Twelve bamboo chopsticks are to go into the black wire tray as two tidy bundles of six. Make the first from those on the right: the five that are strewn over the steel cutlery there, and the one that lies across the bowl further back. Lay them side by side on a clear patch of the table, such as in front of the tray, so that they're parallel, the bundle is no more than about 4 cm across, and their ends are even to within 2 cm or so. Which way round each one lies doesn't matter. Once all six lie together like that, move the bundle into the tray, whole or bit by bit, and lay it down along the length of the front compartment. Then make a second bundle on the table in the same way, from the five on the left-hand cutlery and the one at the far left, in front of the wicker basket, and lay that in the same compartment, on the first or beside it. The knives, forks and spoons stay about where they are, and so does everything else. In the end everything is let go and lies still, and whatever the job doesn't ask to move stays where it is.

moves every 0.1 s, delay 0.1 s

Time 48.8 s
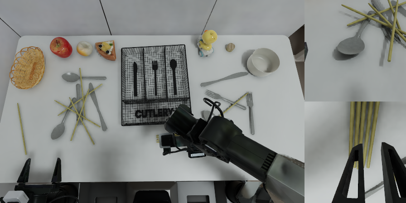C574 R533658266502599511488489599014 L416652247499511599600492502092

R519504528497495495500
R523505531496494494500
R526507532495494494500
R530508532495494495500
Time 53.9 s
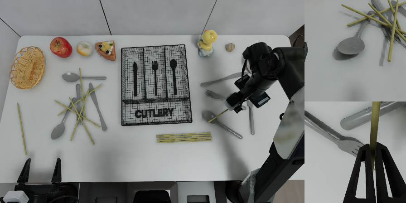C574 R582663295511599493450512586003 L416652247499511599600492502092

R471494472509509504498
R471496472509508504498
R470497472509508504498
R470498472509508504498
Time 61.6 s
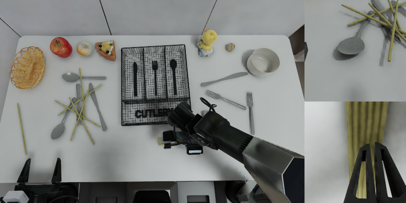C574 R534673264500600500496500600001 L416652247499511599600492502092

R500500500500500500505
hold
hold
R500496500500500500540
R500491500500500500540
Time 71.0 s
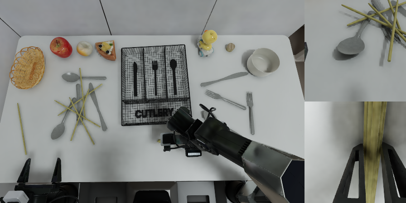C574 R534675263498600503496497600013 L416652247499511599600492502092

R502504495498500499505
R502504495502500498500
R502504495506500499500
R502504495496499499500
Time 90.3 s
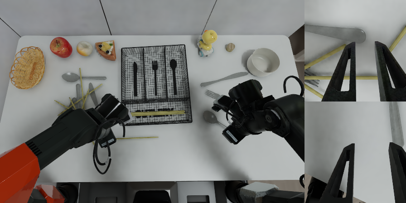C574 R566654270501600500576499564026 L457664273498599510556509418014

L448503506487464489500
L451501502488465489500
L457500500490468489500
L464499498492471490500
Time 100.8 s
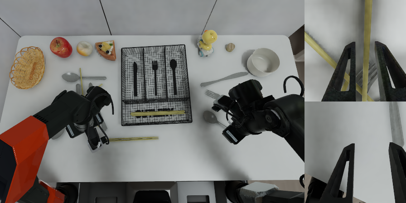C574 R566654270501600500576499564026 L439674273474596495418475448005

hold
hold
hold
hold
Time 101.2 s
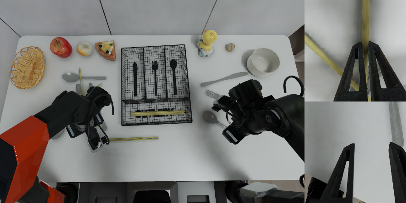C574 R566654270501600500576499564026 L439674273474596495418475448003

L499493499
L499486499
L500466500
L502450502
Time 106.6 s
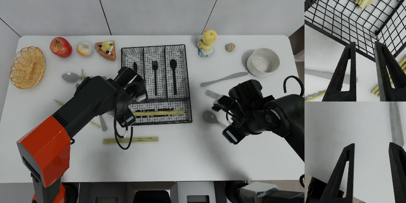C574 R566654270501600500576499564026 L474659290510599504570496429014

L441507559497457490500
L437505553497459491500
L436505546498463491500
L440504538499467492500
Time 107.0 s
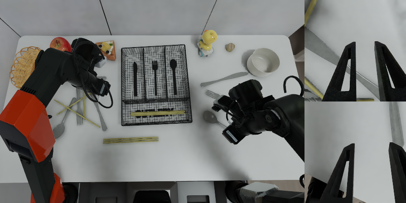C574 R566654270501600500576499564026 L450662310520598508596482477014

L447503528499472493500
L459502520499480495500
L475501512500488497500
L490501505500495499500
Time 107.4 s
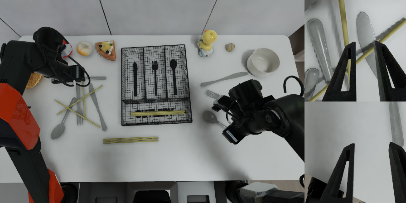C574 R566654270501600500576499564026 L433663318524596514597475507014

hold
hold
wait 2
L501509500
L501518499
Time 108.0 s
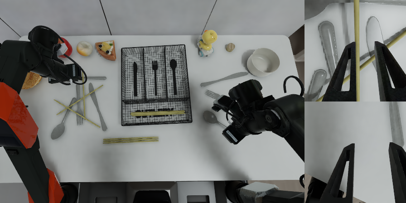C574 R566654270501600500576499564026 L433663319524596515596475508014

L501519497
L501514497
L501507499
L501505499
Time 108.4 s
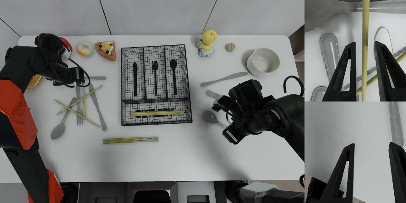C574 R566654270501600500576499564026 L433670318524596514596475508014

L501502498500500500486
L501500499500500500486
L501498499
L501498500
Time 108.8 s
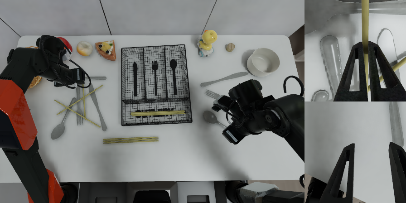C574 R566654270501600500576499564026 L433671318524596514596475508003

L501498500
L501498500
L500491500
L500484500
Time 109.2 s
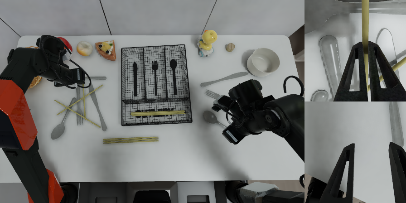C574 R566654270501600500576499564026 L433671318524596513596475508003

L500473501
L500466502502500500498
L500477503
L500493503
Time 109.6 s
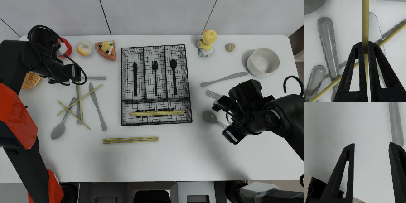C574 R566654270501600500576499564026 L433659318524596516596474507003

L500502500
L500503500
L500502500
hold
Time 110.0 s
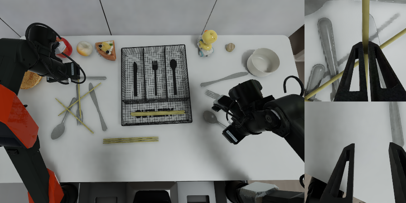C574 R566654270501600500576499564026 L433660318524596515596475508003

hold
hold
L507499490500507502498
L514497479501514504498
L519495472501518506498
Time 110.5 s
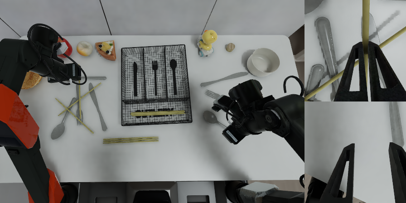C574 R566654270501600500576499564026 L435661315523597512597477500003

L519492471502518506498
L519493472503517506498
L519495472502517506498
L520496473502518506498
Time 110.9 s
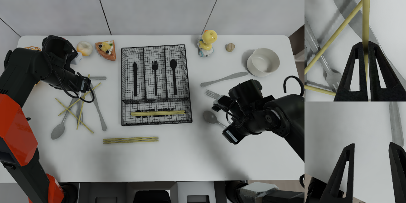C574 R566654270501600500576499564026 L443658305517598510596485476003

L520497474503518506498
L521497474503518505498
L521497473503518505498
L522498474503518506498
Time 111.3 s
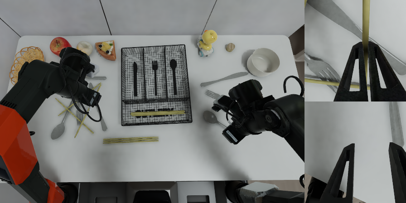C574 R566654270501600500576499564026 L452658295512599509588494453003

L522499474503518506498
L523499475503519505498
L522500475503519505498
L523500476504518505498
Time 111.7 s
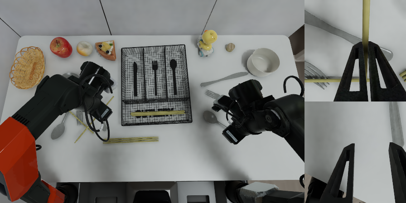C574 R566654270501600500576499564026 L461658286506599510574502433003

L523501476504518505498
L523502476504519504498
L523503476504519504498
L523504477504518505498
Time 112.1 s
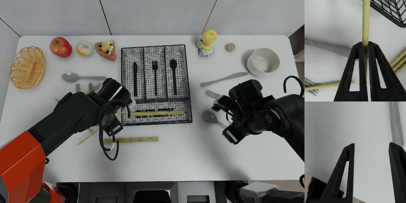C574 R566654270501600500576499564026 L470659278503599514555510417003

L524504477504518505498
L525506478503519504498
L525509478503519504498
L524512479504518505498
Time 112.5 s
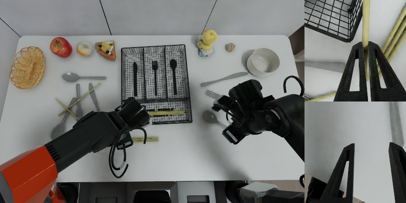C574 R566654270501600500576499564026 L480660270501598519532517407003

L524514478504519505498
L524517479504518504498
L523521480504516504498
L516524485503509503498
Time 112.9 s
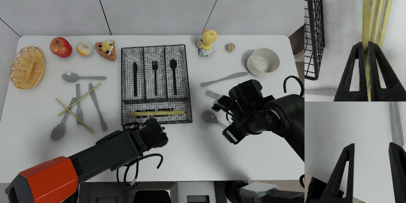C574 R566654270501600500576499564026 L490666262501597525508524403003

L510526490502504502498
L503518496
L499510499
L498504500500500500514
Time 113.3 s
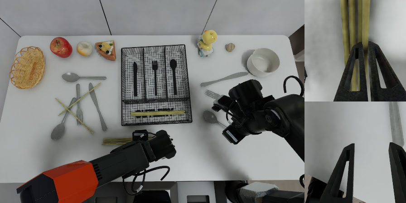C574 R566654270501600500576499564026 L493673260501597526504526403003

L499502500500500500512
L499495500500500500509
L499488501
L500474501497499499500
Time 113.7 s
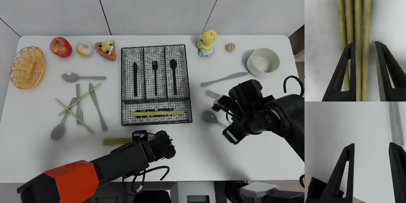C574 R566654270501600500576499564026 L492673260499597525503525403014

L501463501493499499500
L503457503491500498500
L502458505491499498500
L502476505495499499500
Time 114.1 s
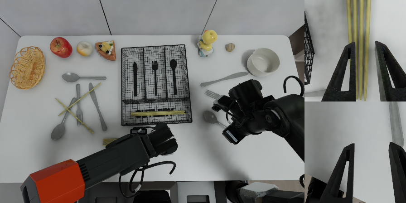C574 R566654270501600500576499564026 L492657259500599514504514401014

L502491504
hold
hold
hold
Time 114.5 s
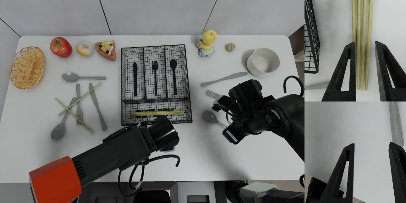C574 R566654270501600500576499564026 L493655260501599513505513401014

hold
L498501502
L495502505499502501500
L491502510499503502500
L486504515499504503500
L481505519499506505500
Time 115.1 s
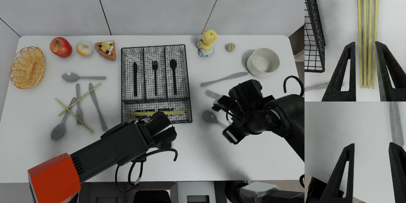C574 R566654270501600500576499564026 L490656263500599512499512401014

L476506522499507506500
L472507525498507506500
L467507526497508506500
L464507527496509506500
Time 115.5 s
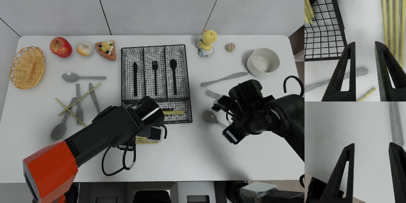C574 R566654270501600500576499564026 L480658271494599509485508402014

L461507525496509507500
L458507524495509507500
L456508522494510506500
L454508520493510505500
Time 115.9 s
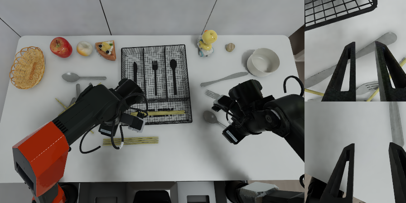C574 R566654270501600500576499564026 L464661280487599504468499405014

L454508517492510505500
L454506514492509504500
L455506510492509504500
L457506508492509503500
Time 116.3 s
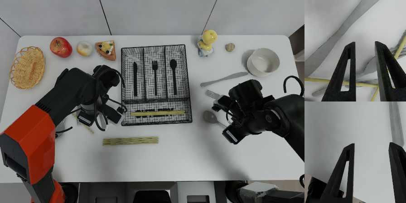C574 R566654270501600500576499564026 L447663285482598495452487413014

L460506505492508502500
L463505503493507501500
L467504501493506501500
L471503500494505501500
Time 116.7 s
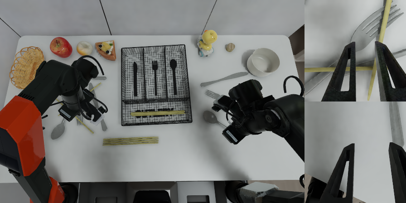C574 R566654270501600500576499564026 L434665286481597488442478422014

L477503499496504501500
L483503499497503500500
L489501499498502500500
L495500500
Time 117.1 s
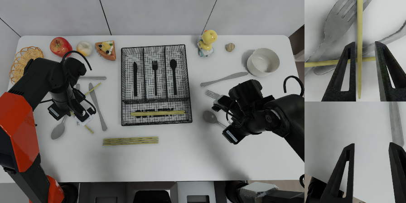C574 R566654270501600500576499564026 L427666286480597483438474426014

hold
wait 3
L499508500
L499516500
L499517499
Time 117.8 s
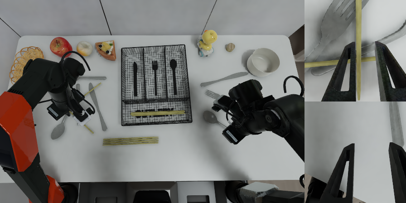C574 R566654270501600500576499564026 L427669286480597484438474426014

L499514499
L499510499
L499508499
L499504500500500500486
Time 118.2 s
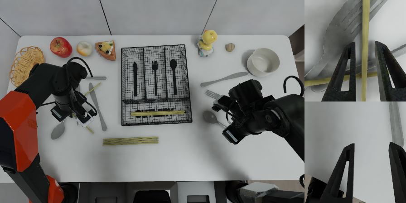C574 R566654270501600500576499564026 L427673285480597483438474426014

L499502500500500500486
hold
hold
hold
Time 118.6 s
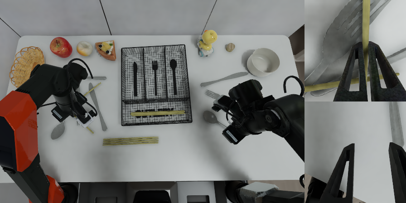C574 R566654270501600500576499564026 L426674285480596483438474426004

hold
L500493501
L500486501
L500467502503500500498
L500453502505500499498
L501465503505500499498
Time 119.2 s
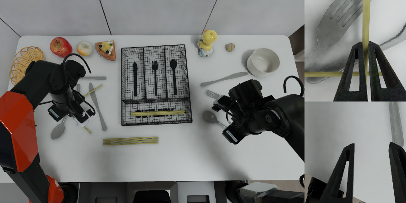C574 R566654270501600500576499564026 L426664285479596483438474426004

L502484503504500499498
L501498501
hold
hold
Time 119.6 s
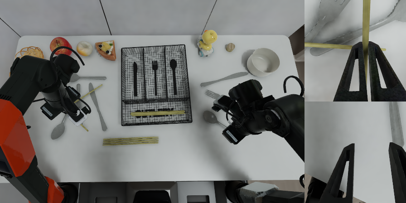C574 R566654270501600500576499564026 L426660286480597487438478425004

L514500492503495498498
L527501485505490496498
L529500483505492495498
L529499483506492495498
L532501482507489495498
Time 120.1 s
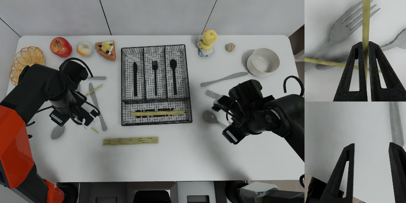C574 R566654270501600500576499564026 L435661281486599491449486415004

L529501483506492495498
L529502482506492496498
L531503481507489495498
L529503482506493495498
